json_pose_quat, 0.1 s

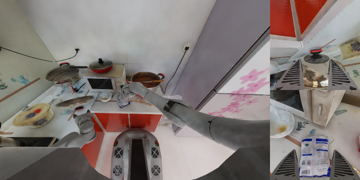R 455 154 61, 51 27 -82, 46 -89 0, 119. L 262 490 85, 63 64 -43, -59 76 27, 91. Base. Camera -103 24 684, 75 -1 -66, 0 -100 1
{"right": {"position": [0.455, 0.154, 0.061], "rotation": [0.073, -0.926, -0.226, -0.294], "gripper": 0.119}, "left": {"position": [0.262, 0.490, 0.085], "rotation": [0.454, -0.208, 0.821, 0.276], "gripper": 0.091}, "base": [0.000, 0.000, 0.000]}

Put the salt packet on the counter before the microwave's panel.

{"right": {"position": [0.444, 0.149, 0.100], "rotation": [0.079, -0.917, -0.228, -0.319], "gripper": 0.120}, "left": {"rotation": [0.454, -0.208, 0.821, 0.277], "gripper": 0.092}}
